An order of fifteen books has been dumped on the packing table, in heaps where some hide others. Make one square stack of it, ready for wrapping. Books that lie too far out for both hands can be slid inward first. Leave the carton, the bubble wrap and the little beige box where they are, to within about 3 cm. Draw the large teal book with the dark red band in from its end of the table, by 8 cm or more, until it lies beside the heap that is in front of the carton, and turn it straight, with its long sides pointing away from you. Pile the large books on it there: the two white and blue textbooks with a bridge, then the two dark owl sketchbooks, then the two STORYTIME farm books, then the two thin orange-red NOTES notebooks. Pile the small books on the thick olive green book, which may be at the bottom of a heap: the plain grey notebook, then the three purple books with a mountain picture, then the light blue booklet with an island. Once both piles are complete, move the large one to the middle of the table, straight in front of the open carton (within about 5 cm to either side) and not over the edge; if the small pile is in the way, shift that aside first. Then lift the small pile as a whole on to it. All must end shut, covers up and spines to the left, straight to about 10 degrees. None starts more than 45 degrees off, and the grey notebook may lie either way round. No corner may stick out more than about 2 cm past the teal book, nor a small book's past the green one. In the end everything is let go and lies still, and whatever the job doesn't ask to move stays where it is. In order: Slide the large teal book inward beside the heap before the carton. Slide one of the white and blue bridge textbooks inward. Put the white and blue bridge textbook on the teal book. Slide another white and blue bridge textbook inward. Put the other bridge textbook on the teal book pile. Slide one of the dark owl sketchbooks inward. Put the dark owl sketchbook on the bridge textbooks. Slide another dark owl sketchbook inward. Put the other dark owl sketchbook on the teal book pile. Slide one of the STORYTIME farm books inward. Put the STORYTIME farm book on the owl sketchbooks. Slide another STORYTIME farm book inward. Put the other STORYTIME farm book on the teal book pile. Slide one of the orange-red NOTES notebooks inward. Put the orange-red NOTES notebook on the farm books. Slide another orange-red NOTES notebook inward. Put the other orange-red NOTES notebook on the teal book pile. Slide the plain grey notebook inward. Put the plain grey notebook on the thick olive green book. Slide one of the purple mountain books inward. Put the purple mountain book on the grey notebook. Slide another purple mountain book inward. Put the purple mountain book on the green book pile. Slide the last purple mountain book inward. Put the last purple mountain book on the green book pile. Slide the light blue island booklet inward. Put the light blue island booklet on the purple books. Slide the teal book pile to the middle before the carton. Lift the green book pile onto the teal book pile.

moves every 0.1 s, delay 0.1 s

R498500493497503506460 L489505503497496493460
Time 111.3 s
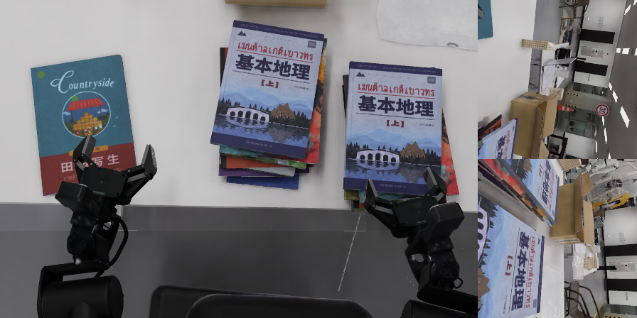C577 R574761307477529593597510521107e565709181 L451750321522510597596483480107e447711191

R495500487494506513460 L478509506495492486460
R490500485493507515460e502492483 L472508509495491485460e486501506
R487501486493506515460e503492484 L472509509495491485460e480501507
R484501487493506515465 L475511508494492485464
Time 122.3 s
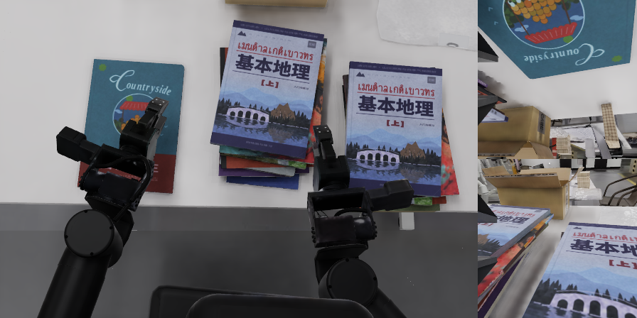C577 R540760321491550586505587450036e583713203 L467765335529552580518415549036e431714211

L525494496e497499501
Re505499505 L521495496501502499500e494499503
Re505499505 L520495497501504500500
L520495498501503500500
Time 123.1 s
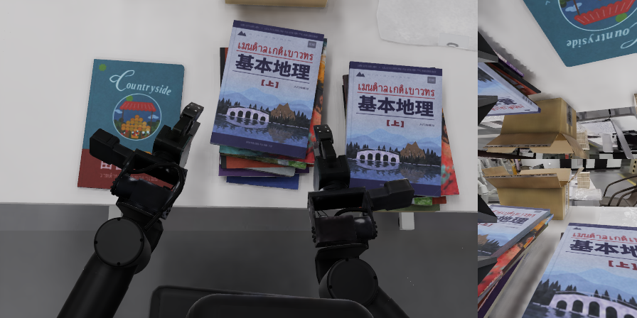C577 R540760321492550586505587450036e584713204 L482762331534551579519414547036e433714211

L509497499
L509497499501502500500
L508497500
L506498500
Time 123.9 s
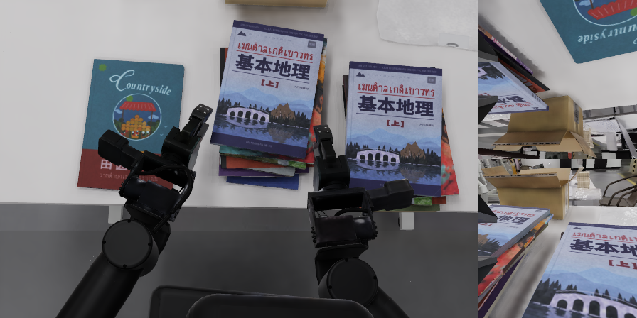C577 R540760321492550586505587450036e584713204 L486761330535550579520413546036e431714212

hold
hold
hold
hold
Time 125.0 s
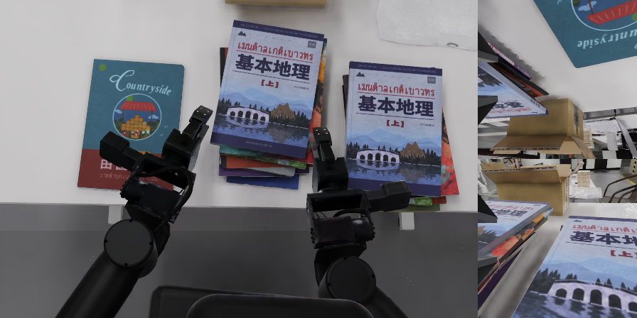C577 R540765321491550586505587451036e583713205 L486765330536549579520413545036e431714213

R489499501 L511500499
R490501501 L511501498e500500504
R492501497 L509502493e497499501
R493501492500498500500 L509501488499501499500
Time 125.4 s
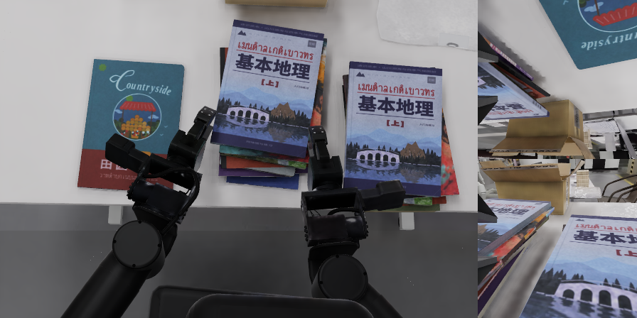C577 R539765322493550587505587451036e581714206 L488765331534549580520413545036e432714214

R495501481500496500500e514496492 L511502474499499499500
R498502472499494501500e521493485 L513502463499497499500
R497502480499495501500 L513503471
R497503480499495501500 L513504471498498498500
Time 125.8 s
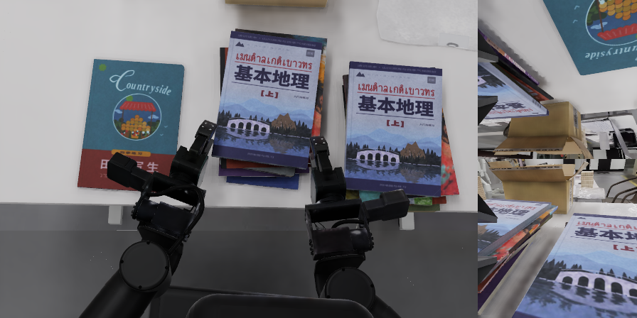C577 R539765316490549587507587451036e586712202 L488765323530549582518413545036e432713207

R497502474499494501500 L512503464499497499500e502495477
R498503479499496500500 L513504471e498496486
R497503479499495501500 L513504471498499499500
R497502473499493501500 L513503464498497499500
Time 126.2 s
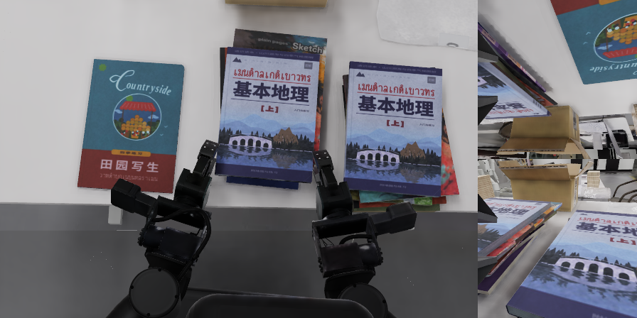C577 R540765309486549586510587452036e591709197 L489765313526548584516413546036e432712200

R498502479499495500500 L514504471
R496502483499497501500 L512504477498500498500
R495502482499496501500 L511503476499499499500e499496490
R495502486498497501500 L511503480e498497494
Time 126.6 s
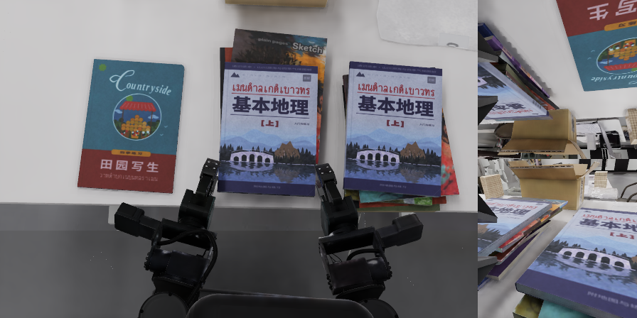C577 R541765303482549585512587453036e596706194 L490765304522549585513413547036e434710194

R494502492 L510503489498502499500
R501501495 L500502494498502499500
R509501496 L492501494
R507494505500501500500 L493504494507501498500
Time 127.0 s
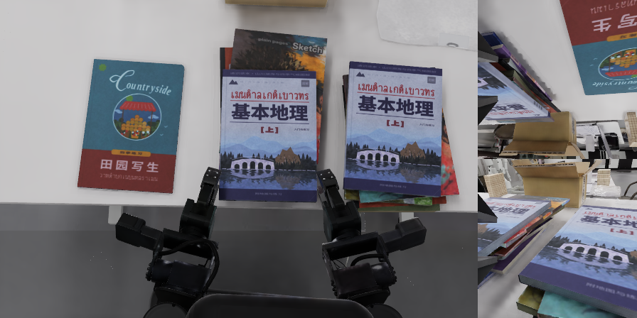C577 R542765301480550584512587452036e597705193 L490765301523549584512413548036e432709193

R503487515500504500500 L495506495515500497500
R496486523500505501500 L498514490514500497500
R496489528501505500500e479513510 L498512491514500497500
R496493529501506500500e477513511 L498512491515500497500
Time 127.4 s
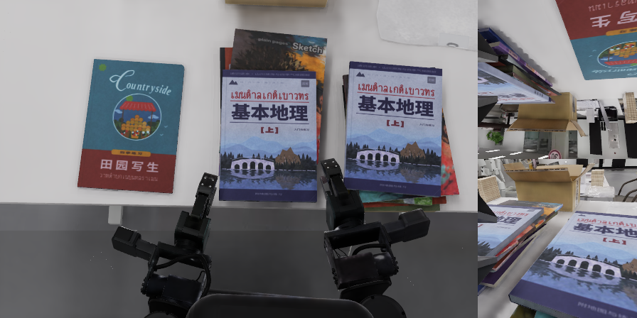C577 R543762305483550585510586451036e597706194 L489765300526532591508405531036e432708191

R497496528500506500500 L498511492515500497500
R497496528500505500500 L498511494515500496500e508507513
R497497528500505500500 L498510495516500496500e509509518
R498498517500503500500 L516508499508500499500
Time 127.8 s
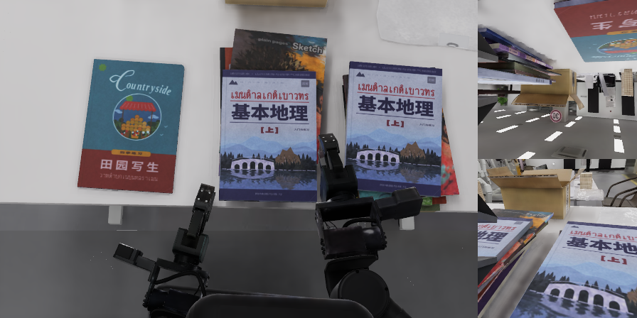C577 R543759318490550586506587451036e588711201 L488769296527503596500400504036e436711193

R499499506 L532505503
L537499503
L523501502
L518501502e506504512
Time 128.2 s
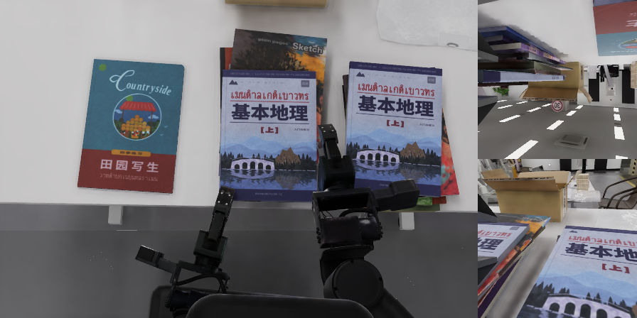C577 R542759321492549587505587451036e586712203 L498770296527499596499400500036e444713197

L517501502e504504514
L520499501
L516500501
L513501501
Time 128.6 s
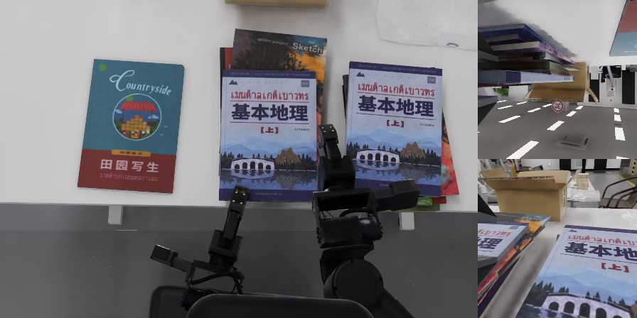C577 R542759321492550586505587451036e586712203 L505770297527500596499400500036e447715201

L510501501
L508500501e499503511
L508500500e497503512
L510499501
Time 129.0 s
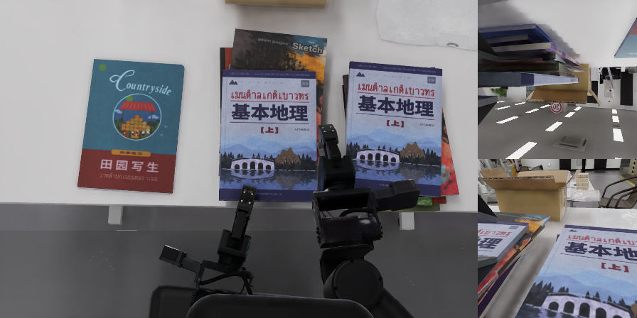C577 R542759321492550586505587451036e586712203 L508770297526500597499400500036e449715203

L509500501
L505500500
L502500500
hold
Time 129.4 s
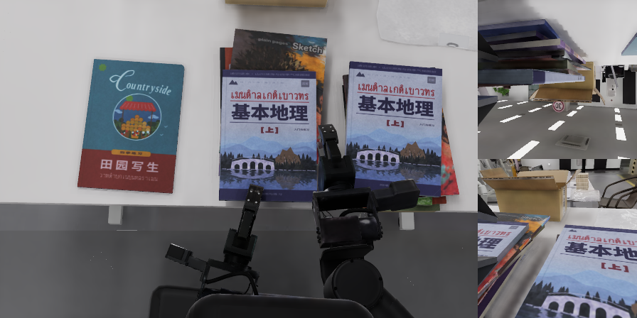C577 R542759321492550586505587451036e586712203 L511770297527500596499400500036e450716205

hold
L501501499500500500463
L501501499500500500463
L500500500500500500477
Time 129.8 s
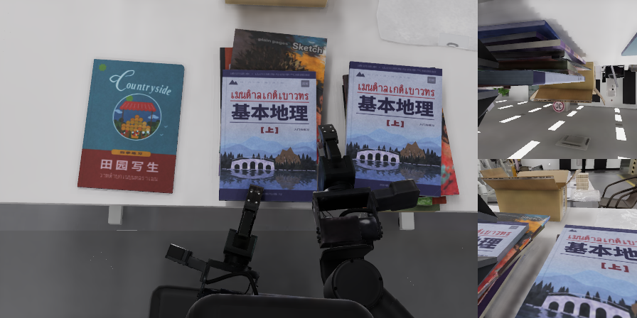C577 R542759321492550586505587451036e586712203 L511770297527500596499400500024e450716205

L500500500500500500490
L500500500500500500490
L500499500500500500490
hold
L500498500
L486483490
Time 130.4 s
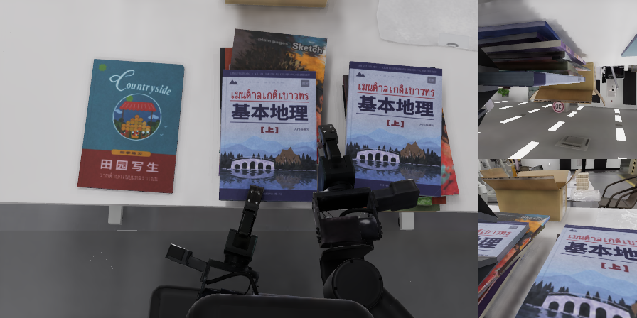C577 R542759321492550586505587451036e586712203 L511770297527500596499400500011e448715204

L471469479501501500490
L464475480e452488483
L466487486e460489491
L467489491
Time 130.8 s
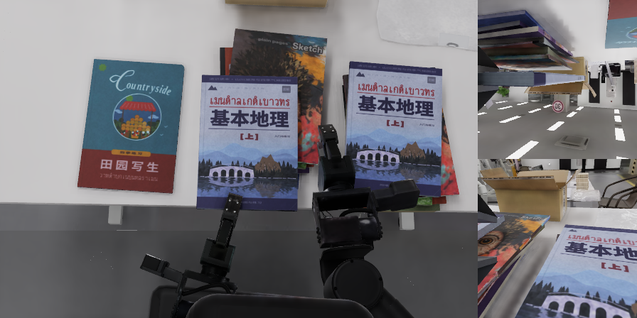C577 R542759321492550586505587451036e586712203 L499763291527501596499400501011e435712199

L478491495
L475495497501501500490
L470495497
L461496497
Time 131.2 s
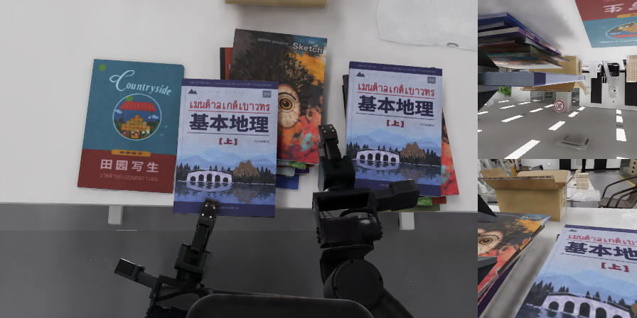C577 R542759321492550586505587451036e586712203 L489761289528501596499400501011e425708197

L475496498
L475499498
L470500498
L462502499501501501490
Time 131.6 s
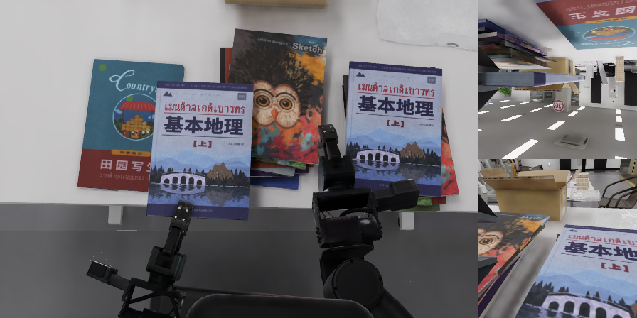C577 R542759321492550586505587451036e586712203 L479761288529501596498400501011e417705197

L475499500e488491495
L475502501e492493495
L469507499
L462509499
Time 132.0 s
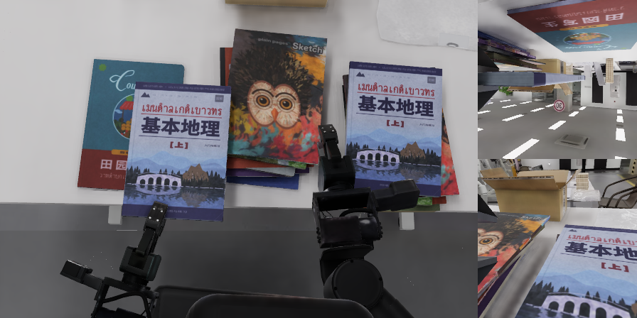C577 R542759321492550586505587451036e586712203 L465764288530501595498400501011e411700196

L474504501
L476508501
L472512500
L466515502501501501490
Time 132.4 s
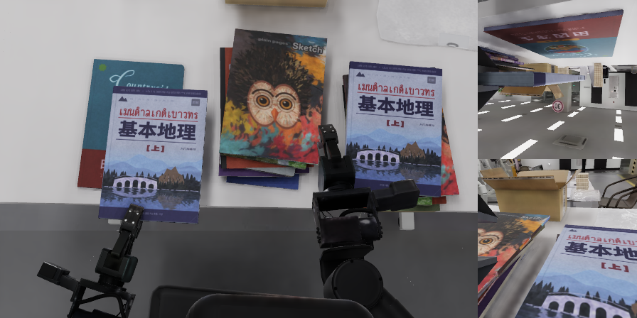C577 R542759321492550586505587451036e586712203 L454768287530501595498400501011e407698198

L477508504
L483510505
L486513504
L486514503
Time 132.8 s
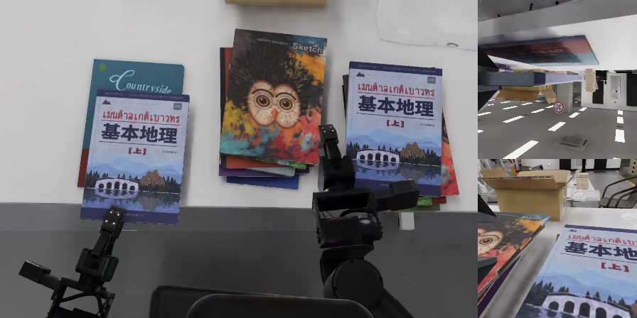C577 R542759321492550586505587451036e586712203 L446773287531501595499400501011e406698200

L490511503
L492508503
L494506503
L495504502
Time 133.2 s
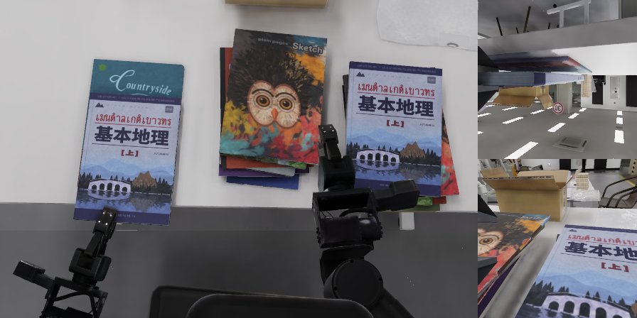C577 R542759321492550586505587451036e586712203 L440780288531501595500400501011e409701203

L495503502
L497501502
L499502503
L501503502
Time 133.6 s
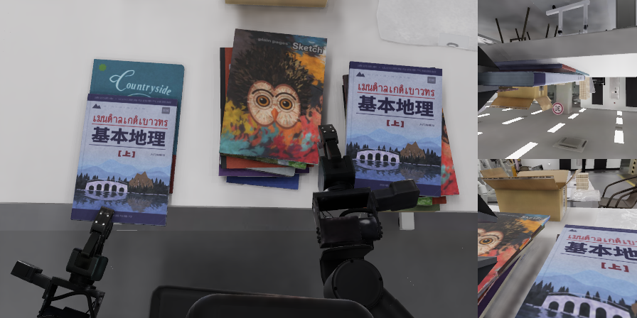C577 R542759321492550586505587451036e586712203 L439782288531501595500400501011e410702205

L501505502
L500503502
hold
hold
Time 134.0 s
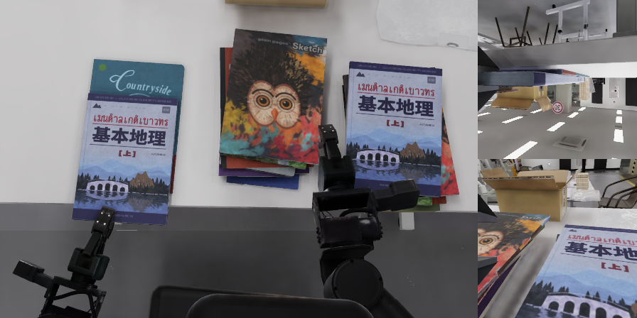C577 R542759321492550586505587451036e586712203 L439783288531500595499400500011e411704206

hold
L500499494501500500526
L500499487501500500526
L503499474496496501520
L505497465493492501506
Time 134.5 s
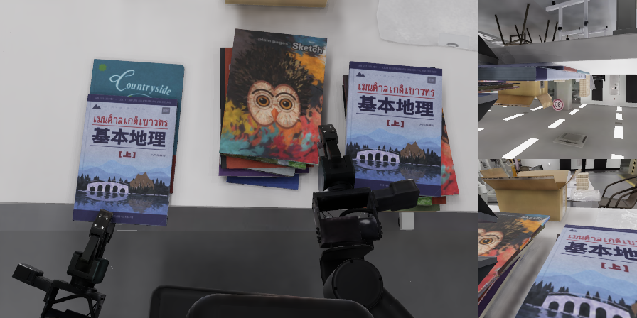C577 R542759321492550586505587451036e586712203 L439782285530499595500400499033e411703204

L506495462493491500500
L506495478492491500500
L508495494492490500500
L508493502493489501500
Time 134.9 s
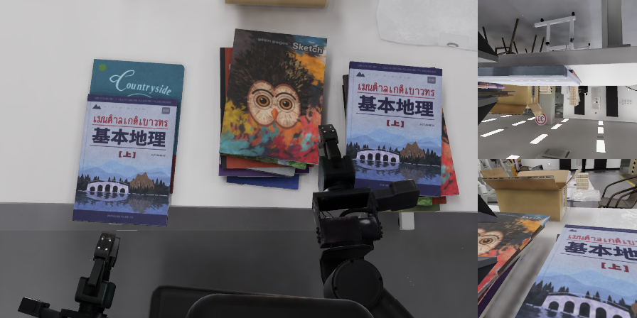C577 R542759321492550586505587451036e586712203 L441780275519508598501400508036e410699194

L508493502493489501500
L505495509496494500500
L502499517
L499500528e505508507
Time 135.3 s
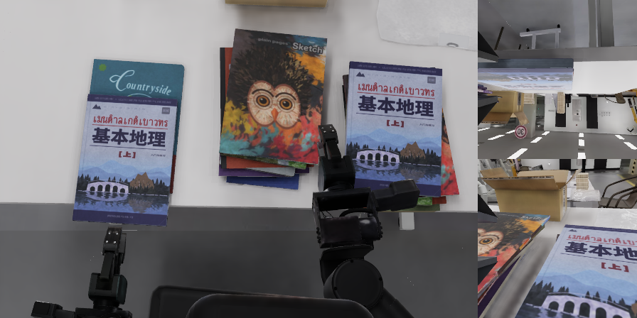C577 R542759321492550586505587451036e586712203 L444778278506517598500401517036e413699190

L499500532e506509509
L497500529
L498500518
L499500515
